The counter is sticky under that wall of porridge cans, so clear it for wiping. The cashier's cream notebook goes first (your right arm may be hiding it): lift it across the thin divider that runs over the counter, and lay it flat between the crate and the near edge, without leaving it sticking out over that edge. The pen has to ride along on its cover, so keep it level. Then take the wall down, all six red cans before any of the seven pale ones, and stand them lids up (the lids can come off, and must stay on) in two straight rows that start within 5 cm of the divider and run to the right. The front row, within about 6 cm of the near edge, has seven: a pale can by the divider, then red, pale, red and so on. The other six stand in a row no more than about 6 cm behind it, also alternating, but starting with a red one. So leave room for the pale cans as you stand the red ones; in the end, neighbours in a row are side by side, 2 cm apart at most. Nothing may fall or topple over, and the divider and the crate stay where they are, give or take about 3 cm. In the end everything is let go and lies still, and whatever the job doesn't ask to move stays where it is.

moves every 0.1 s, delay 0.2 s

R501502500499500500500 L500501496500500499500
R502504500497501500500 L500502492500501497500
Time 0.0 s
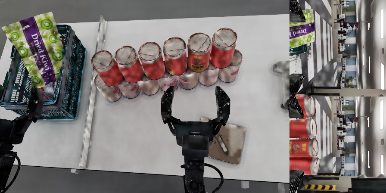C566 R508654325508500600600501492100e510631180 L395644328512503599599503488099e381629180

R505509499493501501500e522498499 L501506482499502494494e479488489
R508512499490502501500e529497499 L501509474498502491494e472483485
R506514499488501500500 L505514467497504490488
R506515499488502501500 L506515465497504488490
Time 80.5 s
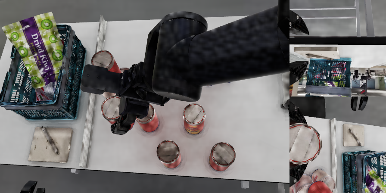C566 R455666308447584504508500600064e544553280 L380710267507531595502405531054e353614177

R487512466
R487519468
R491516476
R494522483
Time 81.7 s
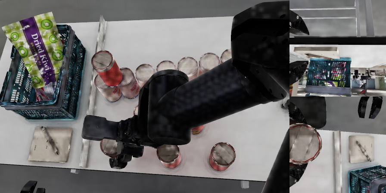C566 R448689291446584505508499600064e538571284 L380710267507531595502405531054e353614177

R499516496
R499510496
R499508497
R498508498
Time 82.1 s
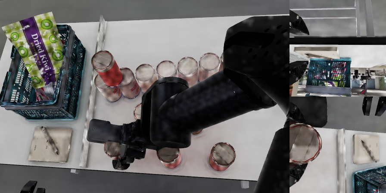C566 R449696291447584505508500600064e536576284 L380710267507531595502405531054e353614177

R499509497
R499509496
R499508497
R498506497
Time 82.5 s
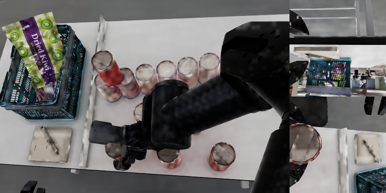C566 R449699291447584505508499600064e536578284 L380710267507531595502405531054e353614177

R498505497
R498503497
R499502497
R499501497
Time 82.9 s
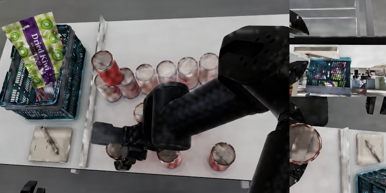C566 R449701291447584505508500600064e535580284 L380710267507531595502405531054e353614177

R499501497
R498501497
R498501497
R499500498
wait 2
R499500500500500500516
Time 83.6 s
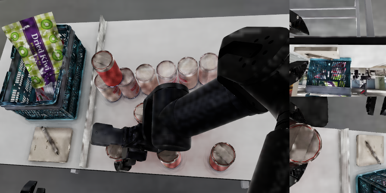C566 R448701291446584504507500600064e535580284 L380710267507531595502405531054e353614177

R500500500500500500516
R500500500500500500514
R501501500500500499506
hold
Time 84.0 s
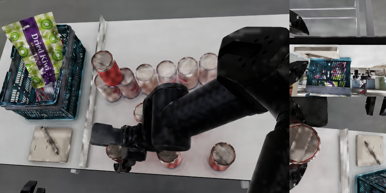C566 R448701291446584504507500600076e535580284 L380710267507531595502405531054e353614177

hold
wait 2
R501495500
R501490500
R503479501
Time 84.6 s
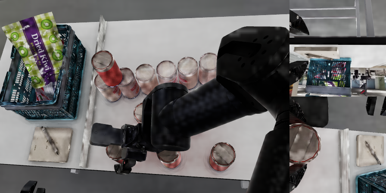C566 R448701290447585504507500600079e535579284 L380710267507531595502405531054e353614177

R505470501
R506457505
R507450508
R506450518
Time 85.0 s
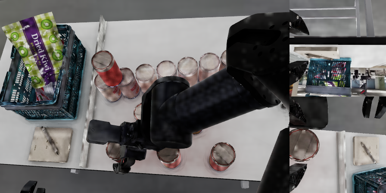C566 R450692290447585504507500600079e538572284 L380710267507531595502405531054e353614177

R505453525
R503459538
R502463547
R503466554
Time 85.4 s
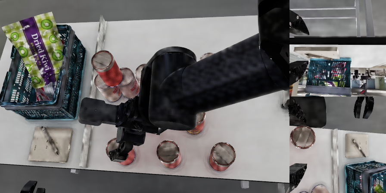C566 R452673297447585503507501600079e543558282 L380710267507531595502405531054e353614177

R502467555
R501475548501501500506
R501482542501501500506
R502486536501501500505
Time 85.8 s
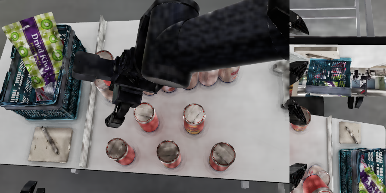C566 R452660316447585503507501600080e541551281 L380710267507531595502405531054e353614177

R501491523
R501495524
R501498528
R501498533
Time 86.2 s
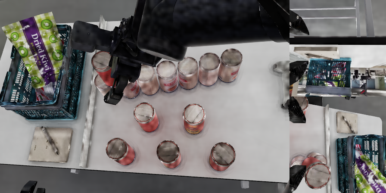C566 R452655328447584504508500600085e538550283 L380710267507531595502405531054e353614177

R501500522
R501502517
R500504515
R500504514
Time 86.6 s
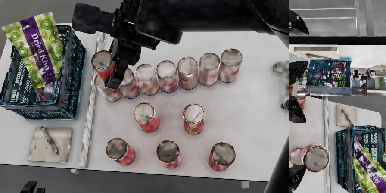C566 R453655338447584505508499600085e534551285 L380710267507531595502405531054e353614177

R500503511
R501503509
R500503508
R500503507
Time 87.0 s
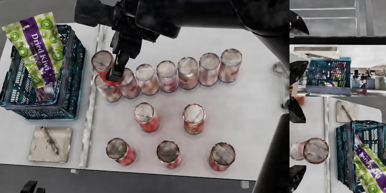C566 R453656343447584505508499600085e531553286 L380710267507531595502405531054e353614177

R500502507
R500503507
R500502505
R500502502
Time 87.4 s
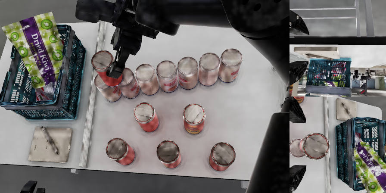C566 R453656346447584505508499600085e530555287 L380710267507531595502405531054e353614177

hold
hold
hold
hold
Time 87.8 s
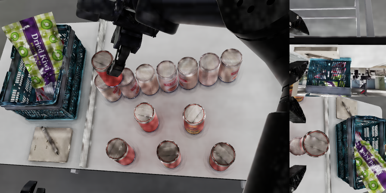C566 R453657347447584505508499600085e529556287 L380710267507531595502405531054e353614177

R497505500
R495510500
R488521500
R484528501
R489520499
R491517501
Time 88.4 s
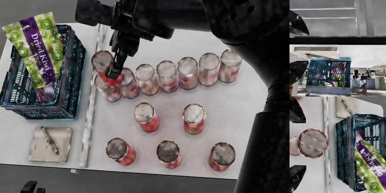C566 R449662347447584505508499600085e526559288 L380710267507531595502405531054e353614177

R490518504
R491516500e493519501
R496510500500500500496e499514500
R496505501
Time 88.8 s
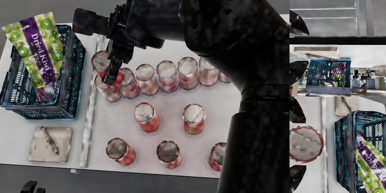C566 R445670348447585505507499600085e521565290 L380710267507531595502405531054e353614177

R499504501499500500463
R500502500499500500465
R500500501500500500473
R500500500500500500484
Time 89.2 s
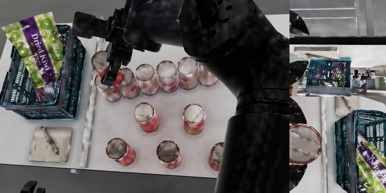C566 R444672348447584504507500600070e520569290 L380710267507531595502405531054e353614177

R500500500500500500484
R500500500500500500484
R500497500
R500494500
R500488500
R500481502
R499481503
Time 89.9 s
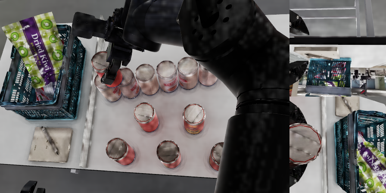C566 R444671347447585503507500600065e520568290 L380710267507531595502405531054e353614177

R499483503e508496498
R499490502e507500498
R498494502
R498497500
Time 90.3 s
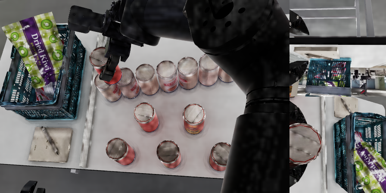C566 R444666347447585504507500600065e522566289 L380710267507531595502405531054e353614177

R499497500
R499497501
R500497502
R500497502
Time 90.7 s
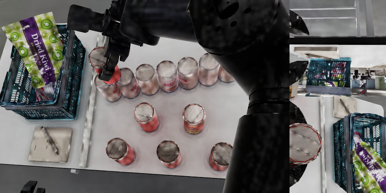C566 R444666347447585503507500600065e523566289 L380710267507531595502405531054e353614177

R500498502
hold
hold
hold
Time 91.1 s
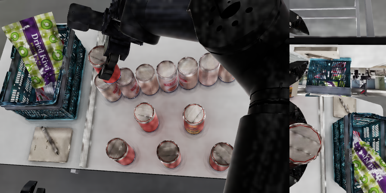C566 R444665348447585504507500600065e523566289 L380710267507531595502405531054e353614177

hold
R498500496
R496500492
R491500482
R488500474
R484502467
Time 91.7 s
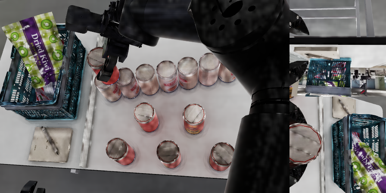C566 R443665346447584504508500600065e524565289 L380710267507531595502405531054e353614177

R484504466
R487504469
R488510471
R487517472e502514499
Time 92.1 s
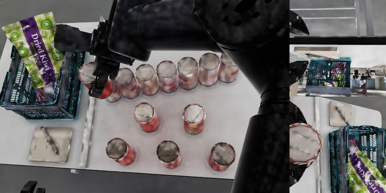C566 R437666334447584504508500600065e526564289 L380710267507531595502405531054e353614177

R489518474e501516499
R491523479
R494530486
R495530487
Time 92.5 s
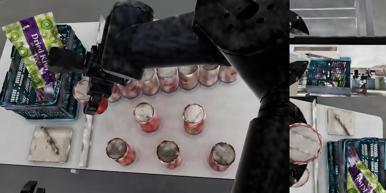C566 R433672324447584504508500600065e526568289 L380710267507531595502405531054e353614177

R499533490
R499535495
R501535495
R501530496
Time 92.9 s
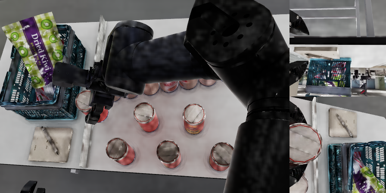C566 R431683321446584504507500600065e523575288 L380710267507531595502405531054e353614177

R501525498e497522495
R501521497e498521495
R499517496
R500510498
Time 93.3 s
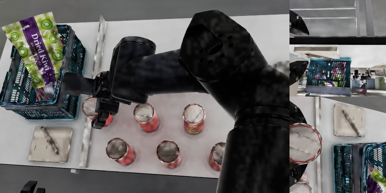C566 R431693321447584504507499600065e521583287 L380710267507531595502405531054e353614177

R499508497
R499509498
R499510497
R500510497
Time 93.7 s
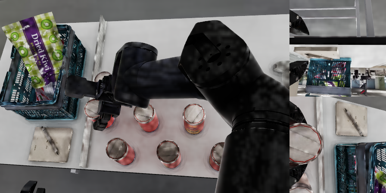C566 R431697321446584504508500600065e520587286 L380710267507531595502405531054e353614177

R500509496e501512496
R501508496e502512495
R500506497
R500504499
